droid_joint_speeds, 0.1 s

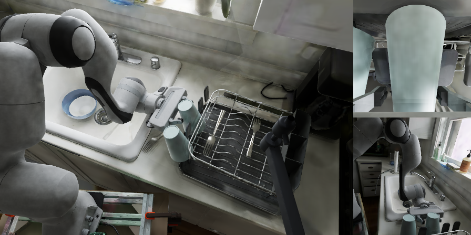R joints -6 46 -14 -123 -84 81 31, 347 -363 125, -37 -88 30, 92 -39 -2, 76. Camera -113 -349 848, 51 2 -86, 4 -100 0

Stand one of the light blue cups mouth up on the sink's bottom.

[0.01, 0.01, 0.00, 0.01, 0.00, -0.01, 0.02, 0.00]
